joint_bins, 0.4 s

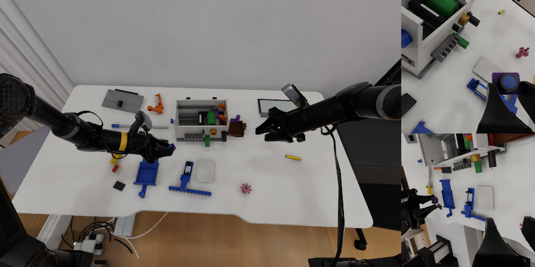R joints -2 104 -55 56 52 -35, 333 -174 214, 12 64 -76, -12 -75 -65, 35. L joints -2 122 -44 84 -53 -46, 317 112 136, 19 -80 -57, -81 -45 36, 29. Camera 22 -2 684, 54 2 -84, 3 -100 0

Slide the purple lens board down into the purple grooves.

133 137 129 147 142 126 91 106 130 118 126 119 115 0
